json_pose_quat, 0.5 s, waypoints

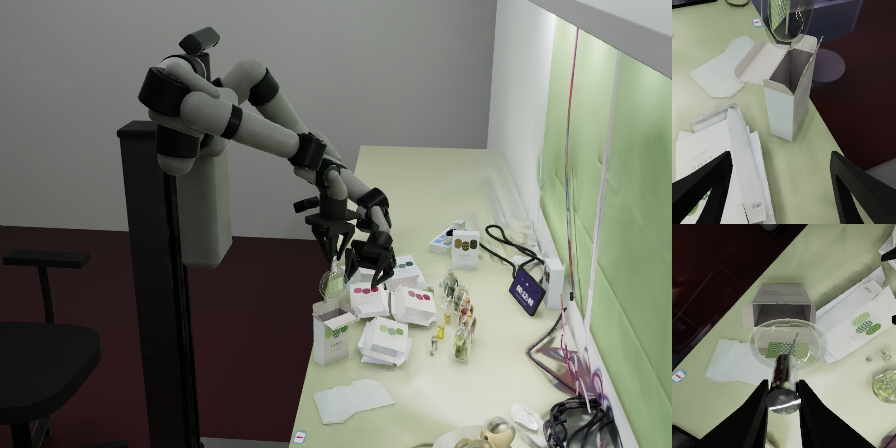R 326 -277 243, -1 1 -100, 70 72 0, 19. L 376 -166 138, -32 -82 -47, -93 37 0, 64. Camera 471 -1756 857, -9 94 -34, 100 9 0
{"right": {"position": [0.326, -0.277, 0.243], "rotation": [0.005, -0.375, -0.927, -0.003], "gripper": 0.019}, "left": {"position": [0.376, -0.166, 0.138], "rotation": [0.423, 0.483, -0.710, 0.290], "gripper": 0.064}}

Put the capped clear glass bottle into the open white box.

{"right": {"position": [0.323, -0.284, 0.157], "rotation": [0.008, -0.380, -0.925, -0.001], "gripper": 0.011}}
